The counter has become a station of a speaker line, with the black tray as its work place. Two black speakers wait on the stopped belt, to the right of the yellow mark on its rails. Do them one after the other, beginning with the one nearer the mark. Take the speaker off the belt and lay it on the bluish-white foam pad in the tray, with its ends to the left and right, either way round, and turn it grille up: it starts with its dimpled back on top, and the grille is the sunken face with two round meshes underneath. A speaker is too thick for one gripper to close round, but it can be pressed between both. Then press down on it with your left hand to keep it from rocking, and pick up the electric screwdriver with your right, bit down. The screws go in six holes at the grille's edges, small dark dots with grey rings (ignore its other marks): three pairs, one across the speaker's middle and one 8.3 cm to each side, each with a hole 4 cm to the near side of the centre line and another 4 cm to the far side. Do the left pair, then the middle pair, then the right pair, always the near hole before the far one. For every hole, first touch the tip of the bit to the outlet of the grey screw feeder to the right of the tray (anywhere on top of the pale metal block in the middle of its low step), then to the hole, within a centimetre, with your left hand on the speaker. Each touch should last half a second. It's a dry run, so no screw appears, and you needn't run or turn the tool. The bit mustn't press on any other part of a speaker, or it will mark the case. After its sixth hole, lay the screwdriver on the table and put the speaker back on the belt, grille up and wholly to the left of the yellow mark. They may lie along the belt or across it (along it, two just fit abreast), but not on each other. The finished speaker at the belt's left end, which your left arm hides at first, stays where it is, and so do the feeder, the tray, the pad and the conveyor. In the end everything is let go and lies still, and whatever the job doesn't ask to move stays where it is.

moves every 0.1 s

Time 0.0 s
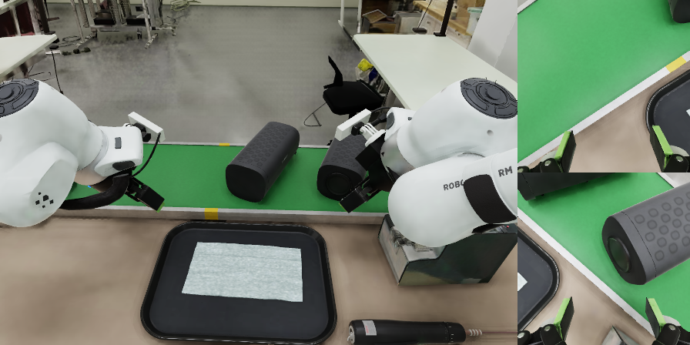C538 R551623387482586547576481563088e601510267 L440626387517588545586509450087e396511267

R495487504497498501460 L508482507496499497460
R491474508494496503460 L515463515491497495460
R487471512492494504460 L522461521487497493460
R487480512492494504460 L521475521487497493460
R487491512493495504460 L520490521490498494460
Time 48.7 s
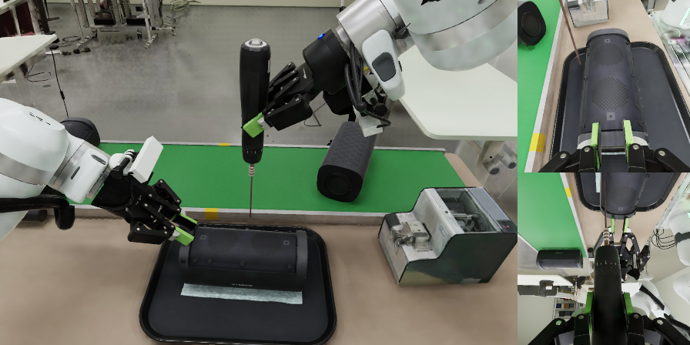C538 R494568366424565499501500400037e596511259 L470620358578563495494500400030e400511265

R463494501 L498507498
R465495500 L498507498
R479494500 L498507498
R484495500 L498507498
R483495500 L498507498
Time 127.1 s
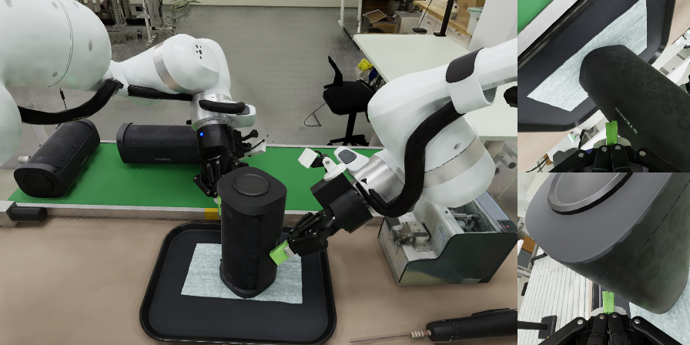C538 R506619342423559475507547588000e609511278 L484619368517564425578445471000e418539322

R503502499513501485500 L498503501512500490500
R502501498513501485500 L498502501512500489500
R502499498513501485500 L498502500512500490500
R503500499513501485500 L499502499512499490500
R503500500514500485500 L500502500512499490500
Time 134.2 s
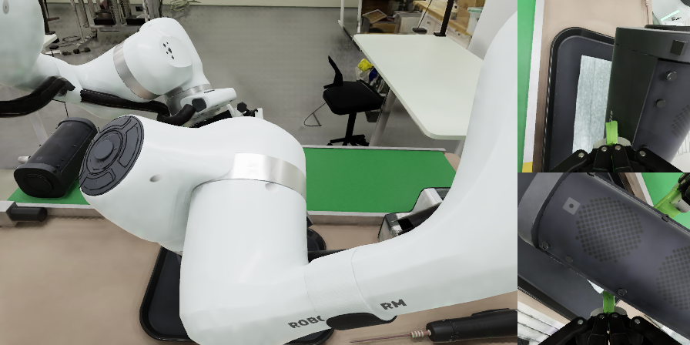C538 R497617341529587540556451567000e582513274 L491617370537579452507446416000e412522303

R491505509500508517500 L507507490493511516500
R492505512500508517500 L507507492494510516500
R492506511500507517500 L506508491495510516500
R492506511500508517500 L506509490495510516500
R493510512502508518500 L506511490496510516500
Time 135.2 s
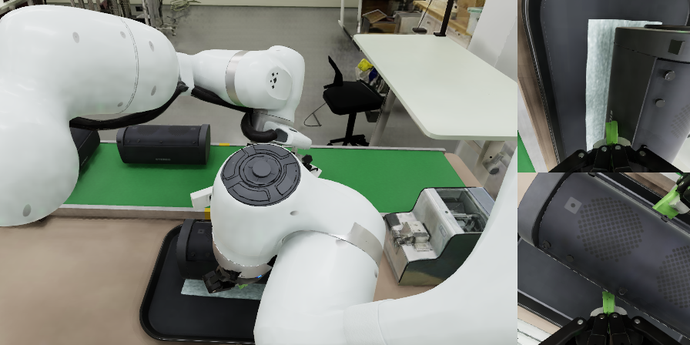C538 R491632340491594533588492547000e582513263 L494633370479581446511446416000e434548321

R499496512502501502500 L501498489497501502500
R499499513 L500501490497500501500
R501502512 L501504489497500500500
R500501512 L501503489497500500500
R500498511 L501501490
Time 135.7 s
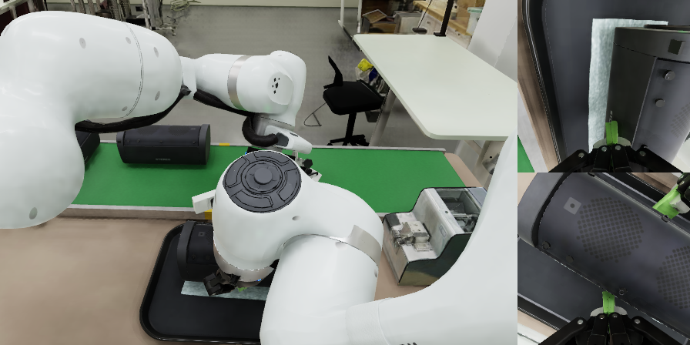C538 R491634341491594533588492546000e582513266 L494635371478581446511447416000e434549322

R500498510 L501501491497500500500
R500498506 L502501494497500500500
R499498504 L502501497
R499497502 L502499499
R499497499 L502499502
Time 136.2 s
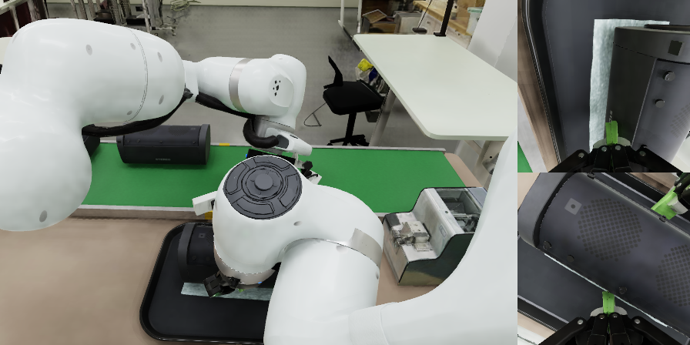C538 R491635341491594534588492546000e582513266 L494636371477580444511445417000e435551323

R499498495 L502498505
R498499492 L501499507
R499500495 L500499505
hold
hold
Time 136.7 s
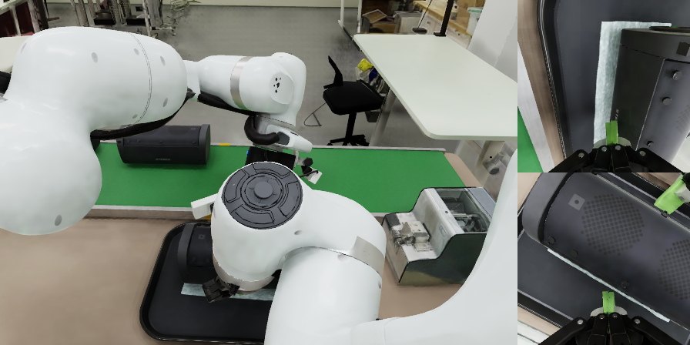C538 R491634339491593535588492546000e582513263 L494636373478580444511445417000e436554324

hold
hold
hold
hold
R505484491499498500500 L499486502
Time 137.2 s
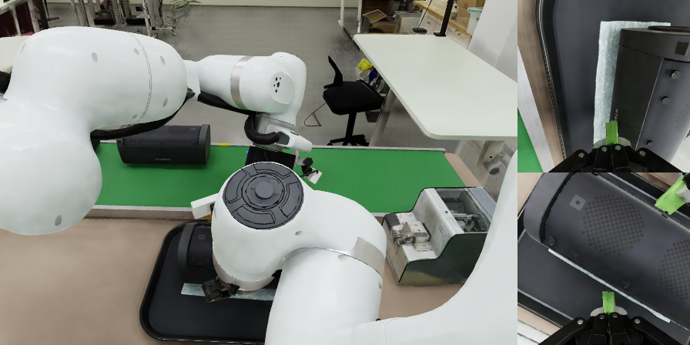C538 R491634338490593534588492547000e583513262 L494635373478579444511444418000e436554324

R511469482498496500500 L497473504
R516467479493492499500 L496465505
R519481483487490497500 L496468505
R521495494482490497500 L498479503502499495500
R520493496483490497500 L500486503505498491500
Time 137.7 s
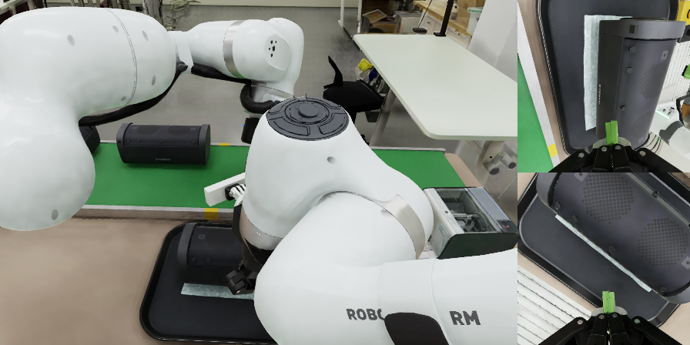C538 R500624332490598515580499560000e592512254 L493620376481582445508446416000e434551323

R521494490484489497500 L498489500506497488500
R523496492484489498500 L497489498505498489500
R526499496483490499500 L497491498505498489500
R525499496483490500500 L495492497505498489500
R526499495483490500500 L492493494505498489500
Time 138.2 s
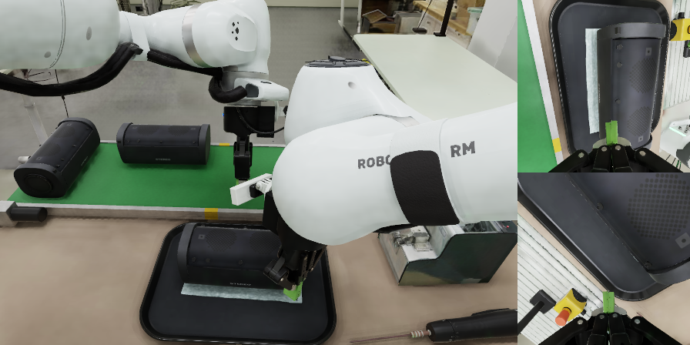C538 R512623329493599487569514571000e595511258 L492615376498588453502453412000e423534314

R527499495483491501500 L491494492505498489500
R531499495483491503540 L491498491505498488530
R533500496484490504540 L491500491505497488530
R535499496486491505540 L491502491505497490526
R533499496488492506540 L492502492505498491517
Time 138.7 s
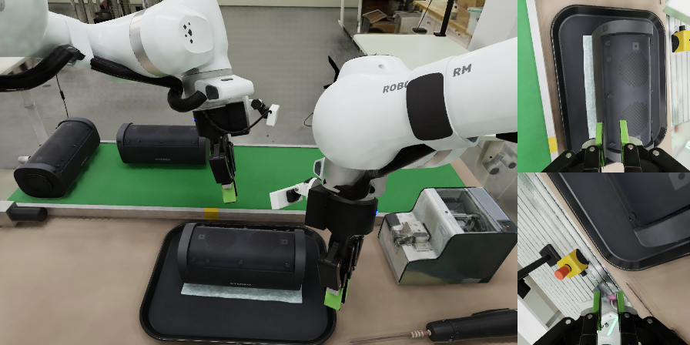C538 R531623326492590456553541574026e596510264 L487612372519591462496462408025e413520299

R528499497491494506538 L495502493504499493509
R529500496495495507529 L494502494503499493500
R530500495497495509520 L494502494503498493500
R534499494497495510510 L493502494504498492500
R534499496499495511500 L492501493504498492500
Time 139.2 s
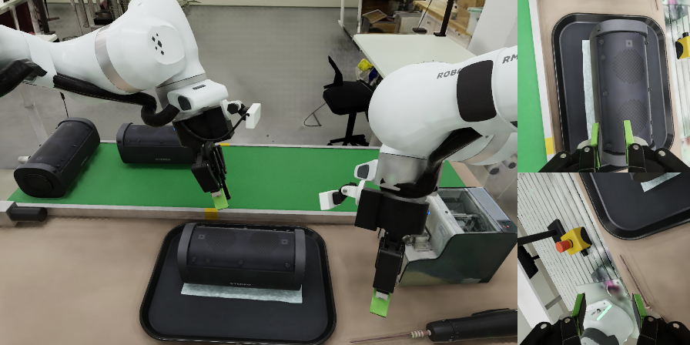C538 R547623324484584448539554575060e600510261 L483613369531590468494468405030e408516290

R533500497502495513500 L493501493504498491500
R529500496504497511500 L494501495504499493500
R529500495506497512500 L492502493505498492500
R530501496509496514500 L492501492505498490500
R522501497506498509500 L493502494503498493500
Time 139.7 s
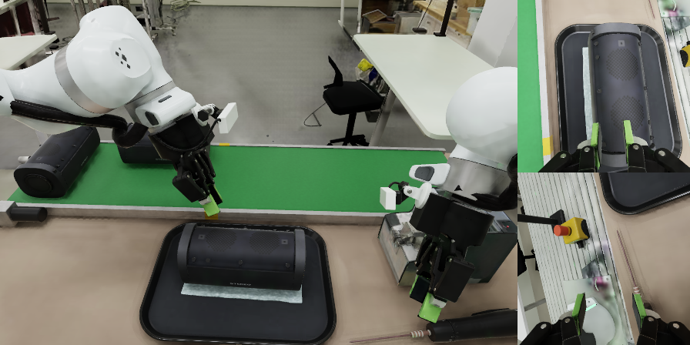C538 R561623322470583453522554581060e605512250 L480613367544586475492476403030e404513281

R521501497507498508500 L493501494503498493500
R521501499510495510500 L495500495505498491500
R531503500513497514500e516511468 L489502491506498488500
R531504499514497514500e515513468 L488502489506498489500
R525506502514496512500 L491500492505498489500
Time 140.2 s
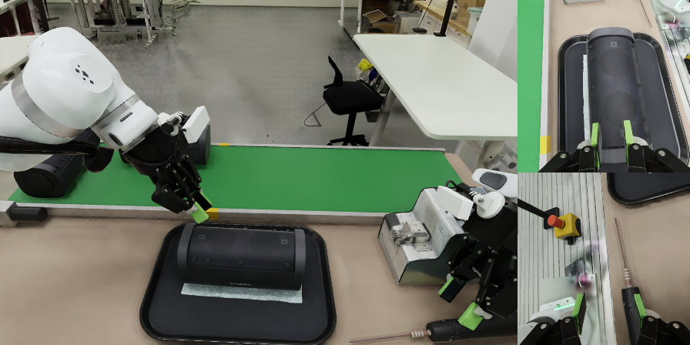C538 R575624322453582469506538592060e611517235 L476613363560579484491486401030e399511271

R525507504513496511500 L490501492505497489500
R516504502508498506500 L494501494503498493500
R512503502507498505500 L495501495503498495500
R512504504509497505500 L497500496503499494500
R516505504509498507500 L493501495504498493500
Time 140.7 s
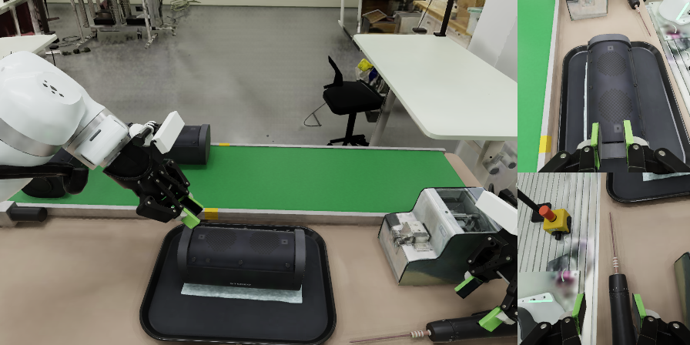C538 R582626324444580479498523597060e613519231 L473613361569572489492493401030e397511266

R510503501505498504500 L495501496502499496500
R506502502504498502500 L498500498502499497500
R507503503505498502500 L498500498502499496500
R509504503505499503500 L496501497502499496500
R509503502505499503500 L496500496502499497500
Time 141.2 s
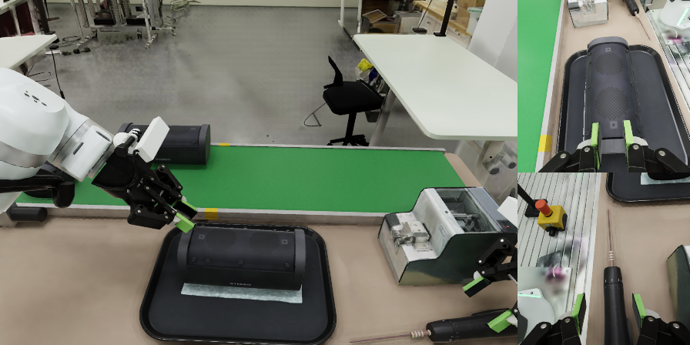C538 R587627325438577486493513599060e614520229 L471613359574567493493497400030e395511263

R507503503505499502500 L497500497502499497500
R507503502505499502500 L496501497502499496500
R506503501503499502500 L497501498501499497500
R504501500e496498502
R502500500e495498503
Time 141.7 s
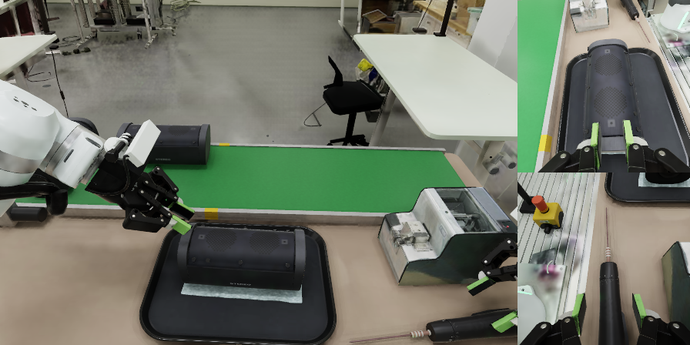C538 R589628326436576490492507599060e615520229 L470613358577564495494500400030e394511261

hold
hold
hold
hold
hold
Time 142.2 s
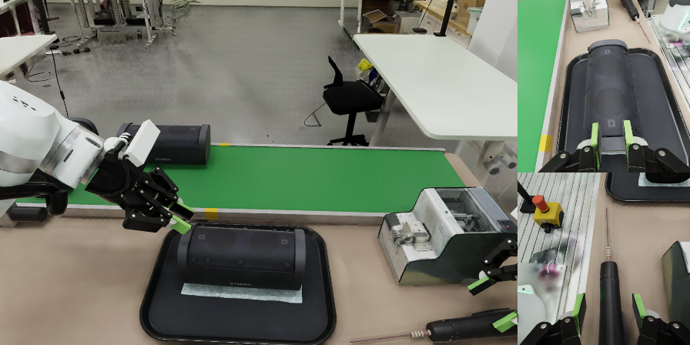C538 R589628326436576489492507599060e614519230 L470613358577563495494500400030e394511261

hold
hold
hold
R500514500 L499510500
R499527500 L498520500
R499537501 L499520501
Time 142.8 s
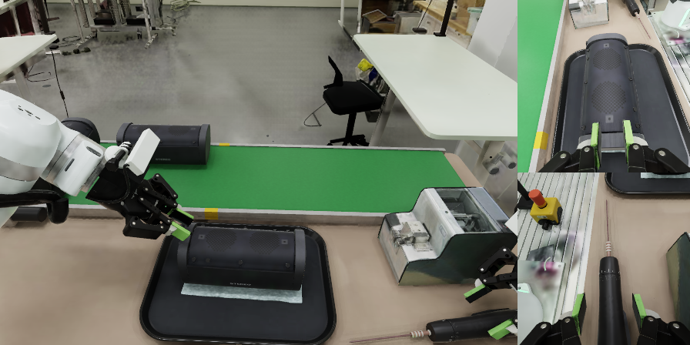C538 R589635325436576489491507599060e614517235 L469618357577564495494499400030e394511263

R499534502 L501510502
R500522502 L501502502
R499514501 L500503501
R499504501501500500460 L500505500
R499501500501500500460 L500505500
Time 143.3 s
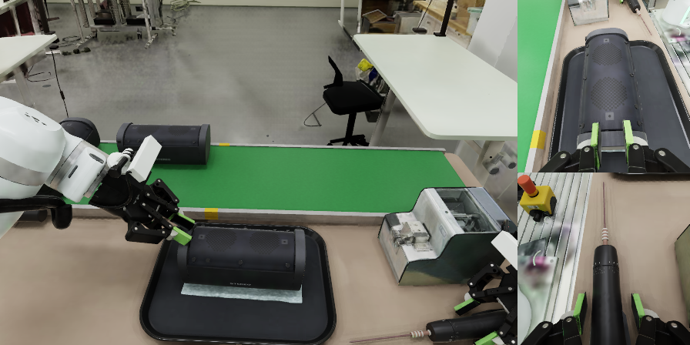C538 R589644326436576489491507599053e616514245 L469620358577563495494499400030e395510265

R499500500500500500460 L499505500
R499500500500500500460 L499505500
R500500501500500500462 L499506500
R500500500500500500463 L498507500
R500485500500500500463 L498507500
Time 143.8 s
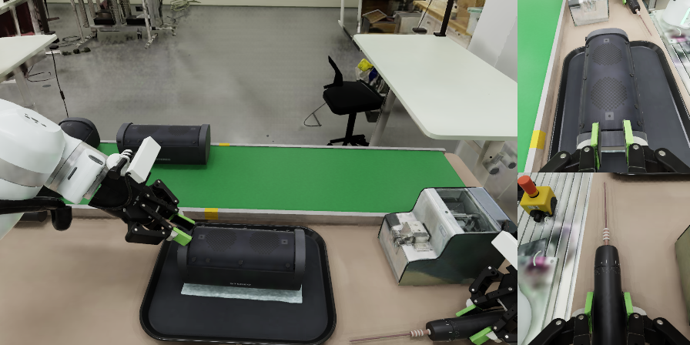C538 R589643326436576489491507599037e615514244 L469620358578563496495500400030e395510265

R500470500499501500490 L499507500
R500461500 L499507500
R501462500496505500490 L499507500
R499466502492509500490e486506482 L499507500
R498466503492509501490e487505487 L499507500
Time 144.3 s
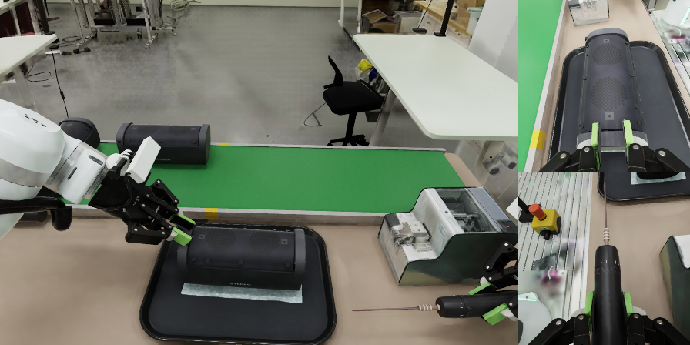C538 R588627327435575489501514599037e613519231 L469620358578563496495500400030e395510266

R497464506492509502490 L499507500
R497465508491510502490 L499507500
R496466510492509501490 L499507500
R495467512493509501490 L499507500
R493467514492510501490 L499507500
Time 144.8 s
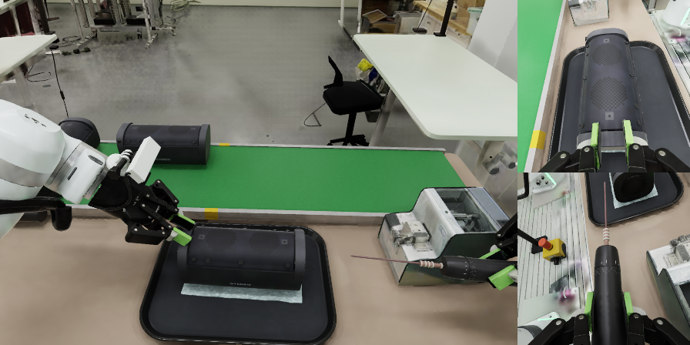C538 R587612331432573490515527595037e610519229 L469620358578563496495500400030e395510266

R493468514492509502490 L499507500
R494469517492508502490 L499507500
R493471520491509502490 L499507500
R492472520492509501490 L499507500
R491471519492509501490 L499507500
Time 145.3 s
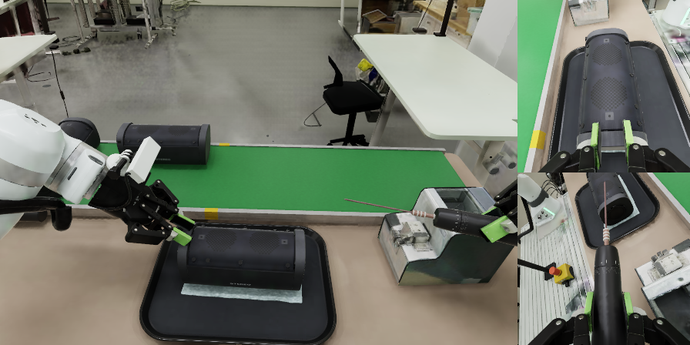C538 R583596341429570492532542585037e609517234 L469620358578563496495500400030e395510266

R492470519492510501490 L499507500
R493470518492509502490 L499507500
R492471519492509502490 L499507500
R492471519491509502490 L499507500
R492471519492509501490 L499507500
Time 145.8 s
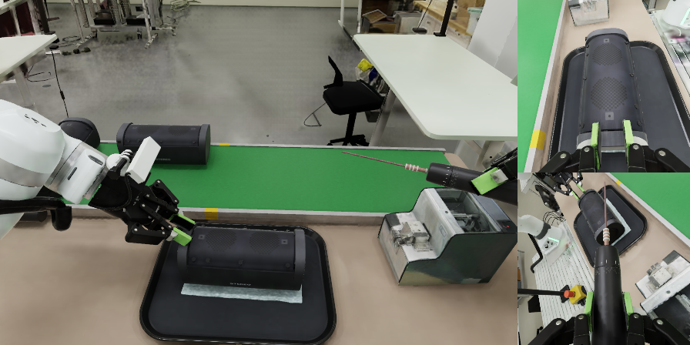C538 R580583351426567495545555571037e608515239 L469620358578563496495500400030e395510266

R492470519492509501490 L499507500
R492471519492509502490 L499507500
R493473517493508502490 L499507500
R496483511495505501490 L499507500
R496486508496504501490 L499507500
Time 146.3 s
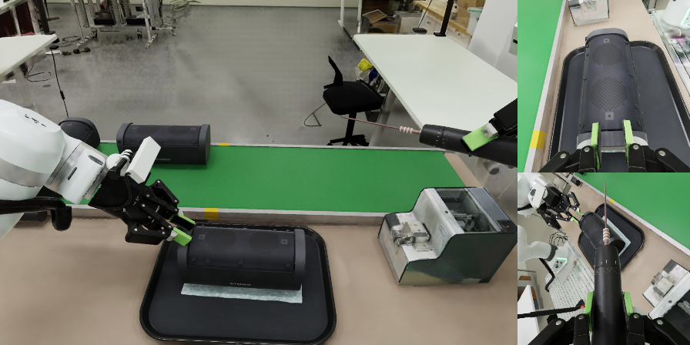C538 R577572359425566498553563557037e607513244 L469620358578563496495500400030e395510266

R496485508496504501490 L499507500
R496483510497504501490 L499507500
R496486507497503501490 L499507500
R497490505497503501490 L499507500
R498491505498502501490 L499507500
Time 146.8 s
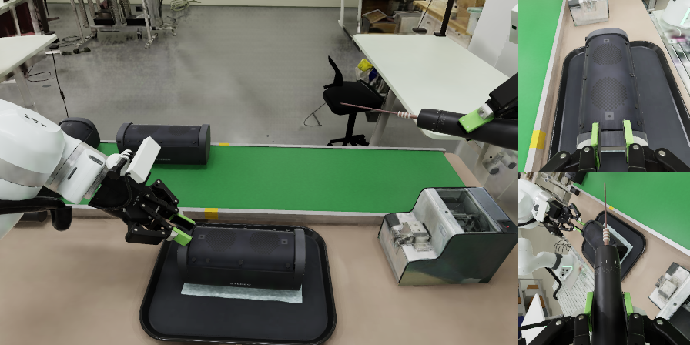C538 R575567363424565499556566550037e607512246 L469620358578563496495500400030e395510266

R498490505498502501490 L499507500
R497490504498502501490 L499507500
R497490504498502500490 L499507500
R498492503 L499507500
R499495502481516500490 L499507500
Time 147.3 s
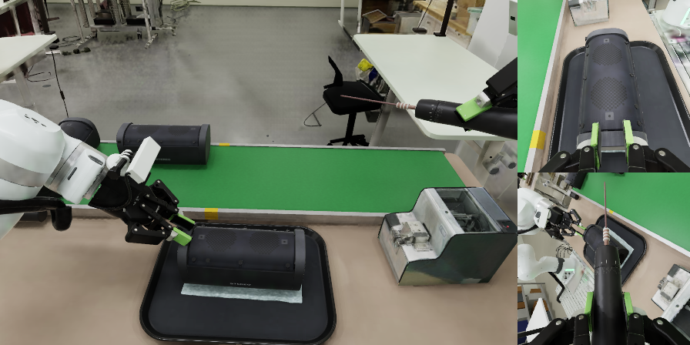C538 R575564365424565500559570540037e606512248 L469620358578563496495500400030e395510266

R500497500463531501490 L499507500
R499496500458535500490 L499507500
R498496500459535500490 L499507500
R498496500458535500490 L499507500
R498496500458535500490 L499507500
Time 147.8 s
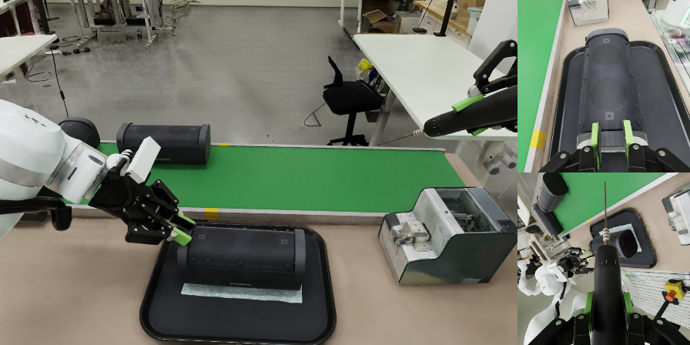C538 R575565365424565499555564446037e602512249 L469620358578563496495500400030e395510266

R499496500458535500490e495500501 L499507500
R499495500460534500490e496500500 L499507500
R499495500475522500490 L499507500
R499496500474522500490 L499507500
R499496500463531500490 L499507500
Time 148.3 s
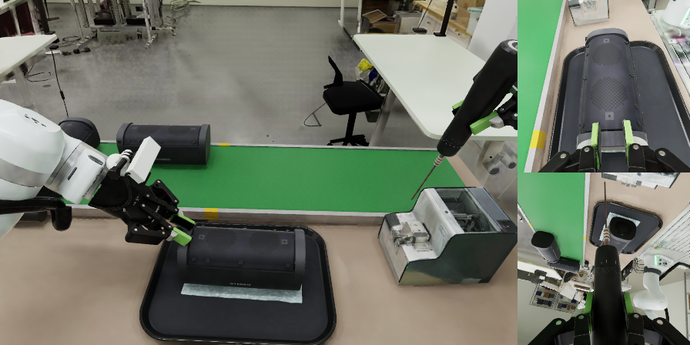C538 R576565365424565499511512401037e600512249 L469620358578563496495500400030e395510266

R498496500477519501490 L499507500
R498496500495505501490 L499507500
R499497500 L499507500
R500497500 L499507500
R500496500 L499507500
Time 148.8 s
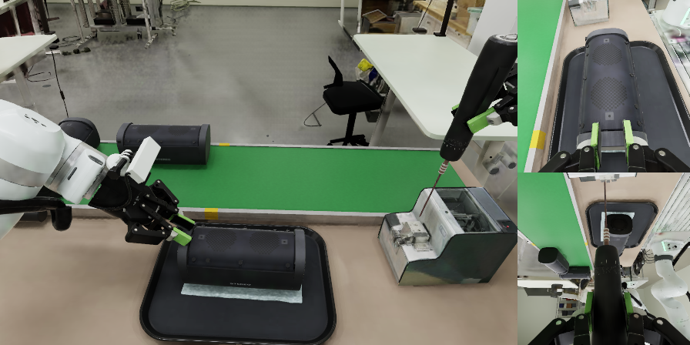C538 R575565365423564499501499400037e598512250 L469620358578563496495500400030e395510266

R500496500 L499507500
R500497499 L499507500
L499507500
L499507500
L499507500
L499507500
L499507500
L499507500
R500507500 L499507500
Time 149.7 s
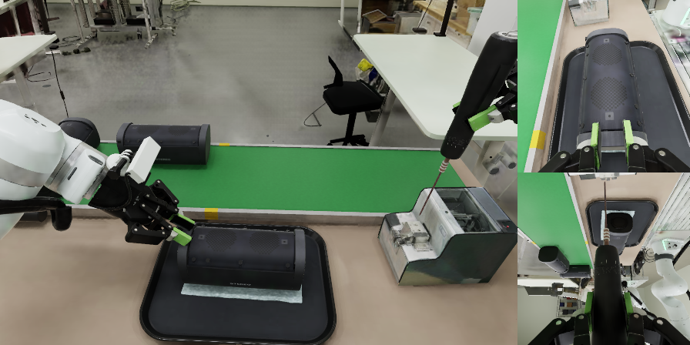C538 R575564365423564499500499400037e598512250 L469620358578563496495500400030e395510266

R501513500 L499507500
R501517500 L499507500
R501513501 L499507500
R501509501 L499507500
R501508501 L499507500
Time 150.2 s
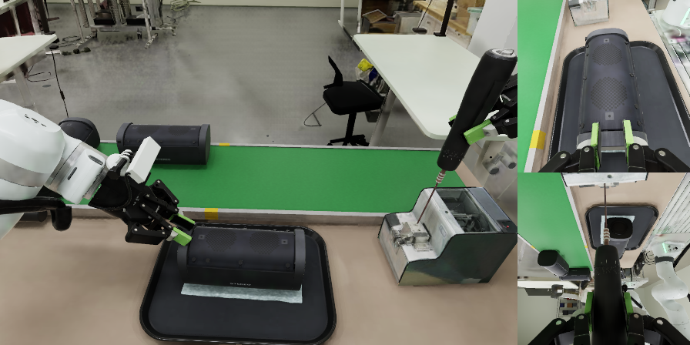C538 R576570365423564499500499400037e598512250 L469620358578563496495500400030e395510266

R500506501 L499507500
R500506501 L499507500
R500505501 L499507500
R501506501 L499507500
R501505501 L499507500
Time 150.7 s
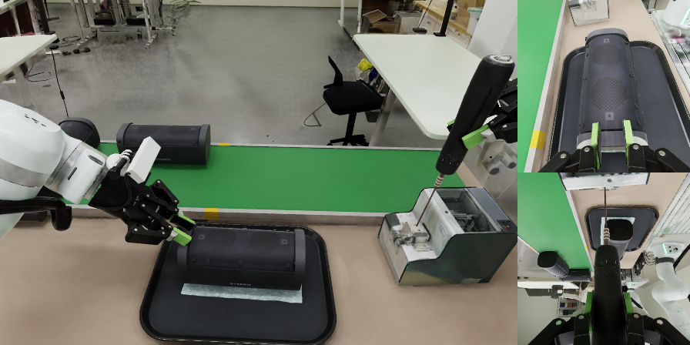C538 R576572365423564500500499400037e598512250 L469620358578563496495500400030e395510266

R502505501 L499507500
R503505501 L499507500
R502505501 L499507500
R502505501 L499507500
R502505501 L499507500
R502505501 L499507500
R502505501 L499507500
R501505501 L499507500
R501505501 L499507500
R501505501 L499507500
R501505501 L499507500
R501505501 L499507500
R501505501 L499507500
R501505501 L499507500
R501505501 L499507500
R501497501 L499507500
R500489501 L499507500
R486484499 L499507500
R471480496 L499507500
R460487492 L499507500
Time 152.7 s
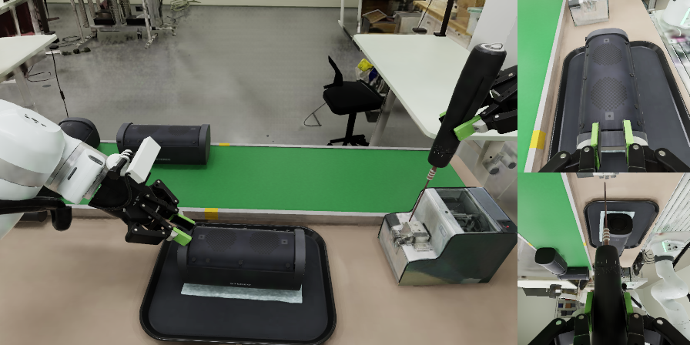C538 R571568365424564499501500400037e598512249 L469620358578563496495500400030e395510266

R462493493 L499507500
R466497493 L499507500
R465496494 L499507500
R464495493 L499507500
R464495493 L499507500
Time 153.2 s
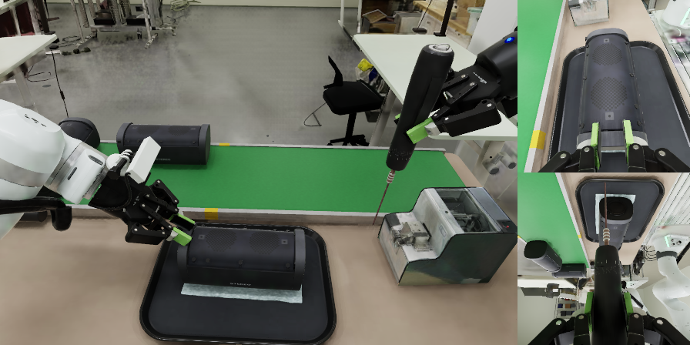C538 R551567361424565499501500400037e595514242 L469620358578563496495500400030e395510266

R465495493 L499507500
R464495493 L499507500
R464495493 L499507500
R464495493 L499507500
R465495493 L499507500
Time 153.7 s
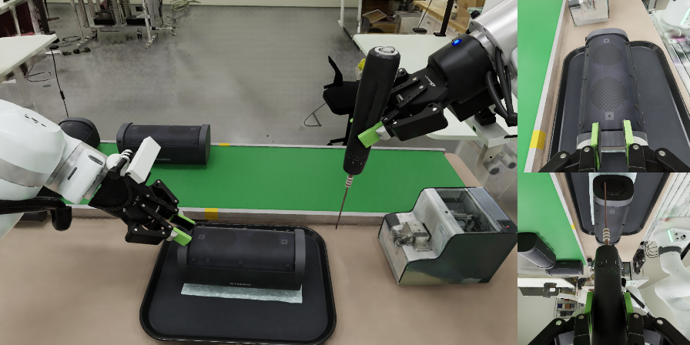C538 R535567359424565499501500400037e594515239 L469620358578563496495500400030e395510266

R465495493e504501497 L499507500
R464495493e505500498 L499507500
R464494493 L499507500
R465495494 L499507500
R465495495 L499507500
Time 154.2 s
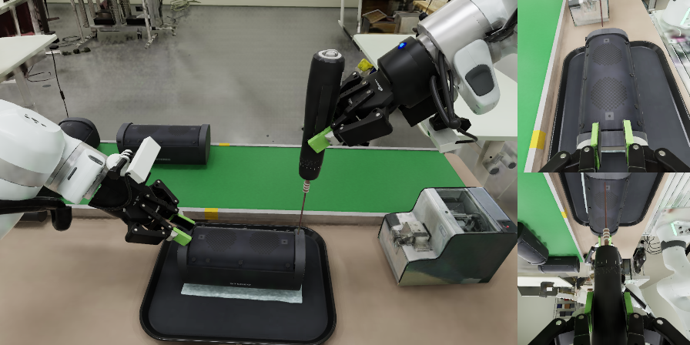C538 R518567355424565499501500400037e595515238 L469620358578563496495500400030e395510266

R463495495 L499507500
R463495494 L499507500
R464494494 L499507500
R464494494 L499507500
R464494494 L499507500
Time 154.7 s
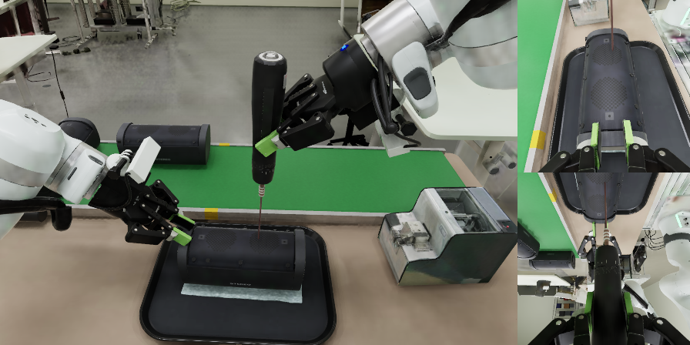C538 R498567352424565499501500400037e593515241 L469620358578563496495500400030e395510266

R464495494 L499507500
R465494495 L499507500
R464495495 L499507500
R466496495 L499507500
R478496496 L499507500
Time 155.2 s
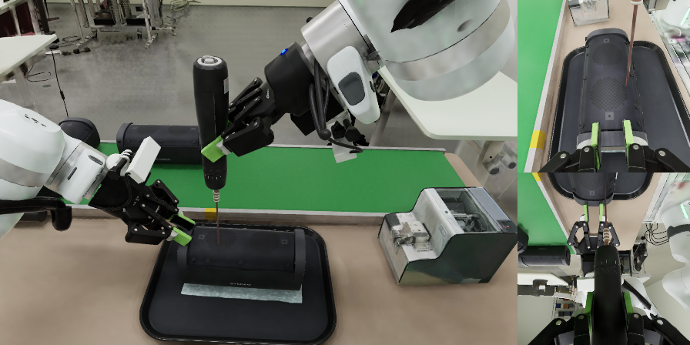C538 R483568350424565499501500400037e591513246 L469620358578563496495500400030e395510266

R482496497e502497509 L499507500
R483496497e502497509 L499507500
R480497496 L499507500
R485496497 L499507500
R490495498 L499507500
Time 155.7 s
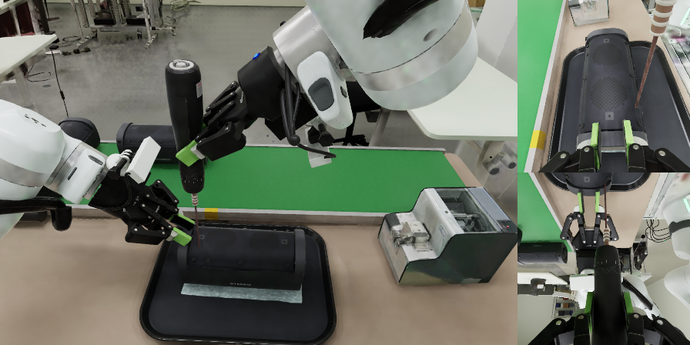C538 R474568348423564499501500400037e590513250 L469620358578563496495500400030e395510266

R493498499 L499507500
R495501499 L499507500
R495502499 L499507500
R494501499 L499507500
R493501499 L499507500
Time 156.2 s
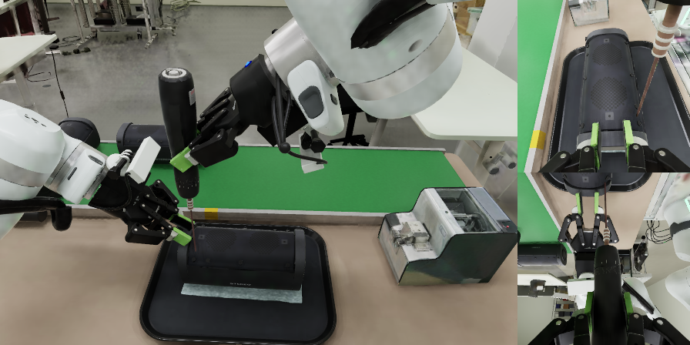C538 R472571348424565499501500400037e590512251 L469620358578563496495500400030e395510266

R494499499 L499507500
R496497499 L499507500
R498494499 L499507500
R498494498 L499507500
R498494498 L499507500
R498494498 L499507500
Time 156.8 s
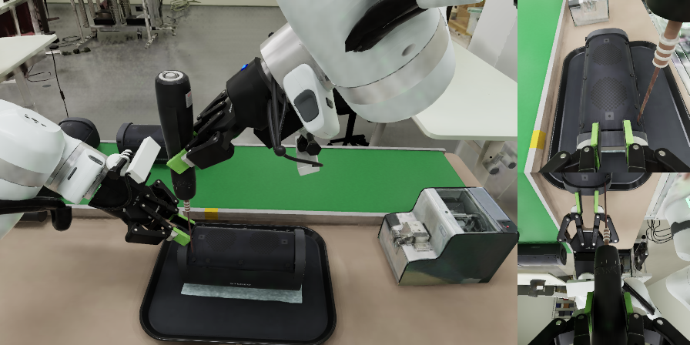C538 R471571348423564500500500400037e590512252 L469620358578563496495500400030e395510266

R499496499 L499507500
L499507500
L499507500
L499507500
L499507500
L499507500
L499507500
L499507500
R501503499 L499507500
R503506499 L499507500
R503508500 L499507500
R501507501 L499507500
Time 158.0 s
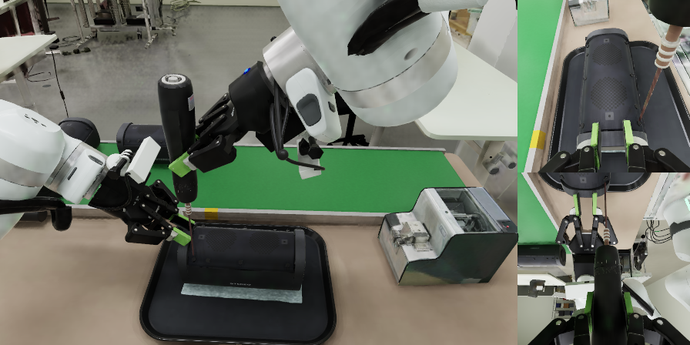C538 R472572347423564499500499400037e590512252 L469620358578563496495500400030e395510266

R500505500 L499507500
R500504500 L499507500
R501503501 L499507500
R502502501 L499507500
R502502501 L499507500
R501503501 L499507500
R501503501 L499507500
R501502501 L499507500
R501502501 L499507500
R501502501 L499507500
R501495501 L499507500
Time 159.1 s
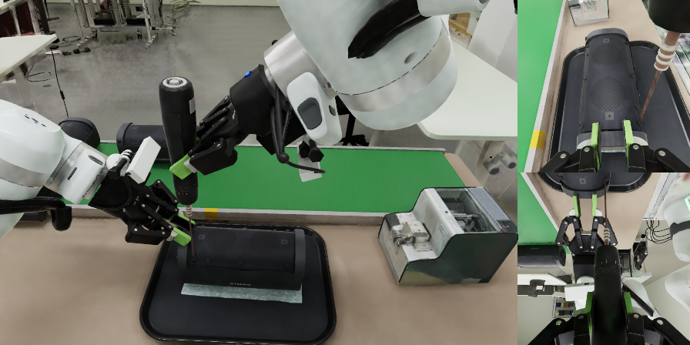C538 R472573347423564499501499400037e590512252 L469620358578563496495500400030e395510266

R500487501 L499507500
R511480503 L499507500
R521477503 L499507500
R532486504 L499507500
R534494503 L499507500
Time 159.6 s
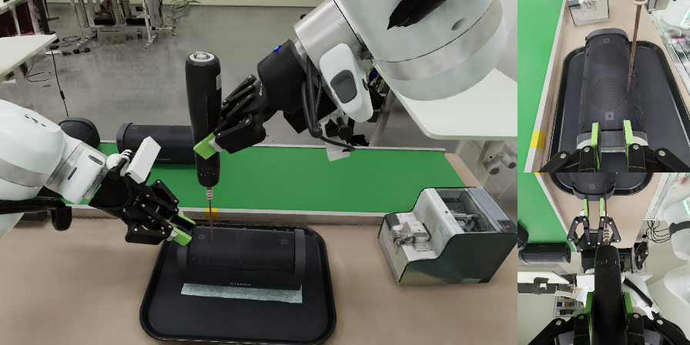C538 R482567350423564500500500400037e592513247 L469620358578563496495500400030e395510266

R533498503 L499507500
R533497503 L499507500
R533496503 L499507500
R533497503 L499507500
R533497504 L499507500
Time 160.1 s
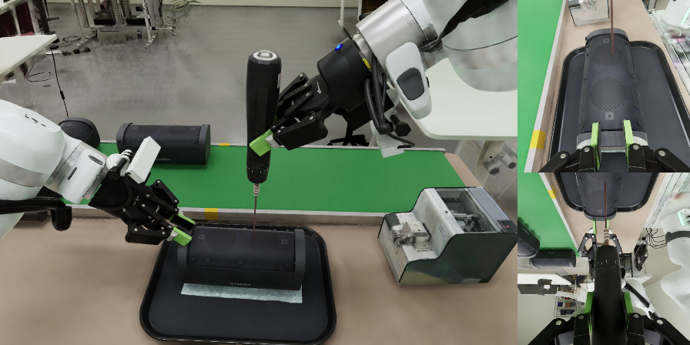C538 R500567353423564500500500400037e595514241 L469620358578563496495500400030e395510266

R534497504 L499507500
R533497503 L499507500
R533497503 L499507500
R533497503e508500498 L499507500
R533497504e508500499 L499507500
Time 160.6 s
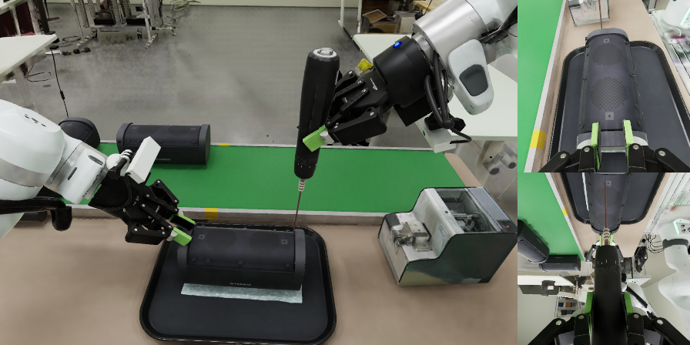C538 R518567356423564500500500400037e597515239 L469620358578563496495500400030e395510266

R533497503 L499507500
R533497503 L499507500
R533497503 L499507500
R533496504 L499507500
R533497503 L499507500
